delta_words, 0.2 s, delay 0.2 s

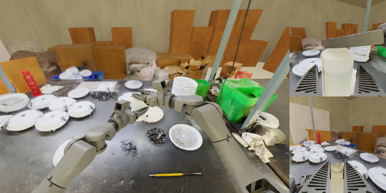R -50 355 594, -73 21 65, 66 1 75, 40. L -43 432 578, 41 20 89, 91 -1 -42, 119. Base. Camera 586, 0 54 84, 100 1 0

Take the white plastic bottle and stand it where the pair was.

R right 0 tipaway 0 close 40 L right 3 down 1 away 6 tipaway 0 close 2 B500500500
